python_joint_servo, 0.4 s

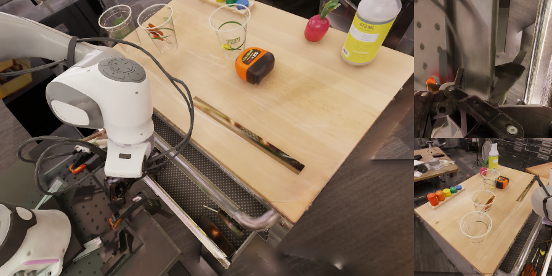R joints -94 -70 112 -155 76 107 29, 223 -54 -98, -45 -1 -89, 89 4 -45, 87. Camera 320 -372 451, 20 46 -86, 71 -68 -20
arm.servo_j([-1.646, -1.217, 1.960, -2.697, 1.323, 1.873, 0.514])
arm.gripper.move(0.087)

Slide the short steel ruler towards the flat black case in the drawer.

arm.servo_j([-1.627, -1.206, 1.940, -2.715, 1.301, 1.862, 0.521])
